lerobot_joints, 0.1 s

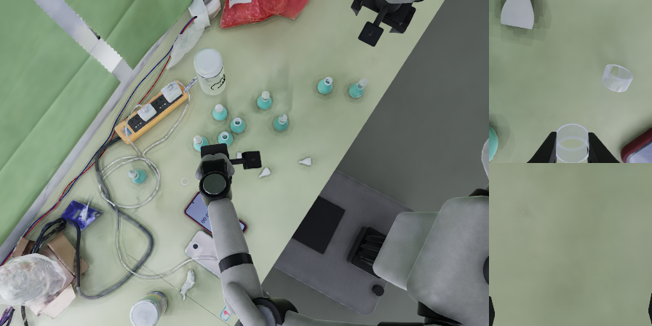R joints -52 98 -68 -106 -3 -3 -56, 293 -464 187, 0 0 -100, 100 -2 0, 89. L joints -52 19 -70 -71 -34 -8 -68, 477 30 65, 0 1 -100, -58 82 0, 17. Camera 362 101 1157, 6 -11 -99, -89 -46 0
{"right_j1.pos": -52.1, "right_j2.pos": 98.4, "right_j3.pos": -68.1, "right_j4.pos": -105.6, "right_j5.pos": -2.8, "right_j6.pos": -3.1, "right_j7.pos": -56.3, "right_grip.pos": 99, "left_j1.pos": -52.3, "left_j2.pos": 19.4, "left_j3.pos": -69.5, "left_j4.pos": -71.1, "left_j5.pos": -33.8, "left_j6.pos": -8.1, "left_j7.pos": -67.7, "left_grip.pos": 19}

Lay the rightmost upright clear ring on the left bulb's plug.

{"right_j1.pos": -52.1, "right_j2.pos": 98.4, "right_j3.pos": -68.1, "right_j4.pos": -105.6, "right_j5.pos": -2.8, "right_j6.pos": -3.1, "right_j7.pos": -56.3, "right_grip.pos": 99, "left_j1.pos": -54.1, "left_j2.pos": 13.8, "left_j3.pos": -68.0, "left_j4.pos": -72.9, "left_j5.pos": -29.8, "left_j6.pos": 4.0, "left_j7.pos": -73.1, "left_grip.pos": 6}
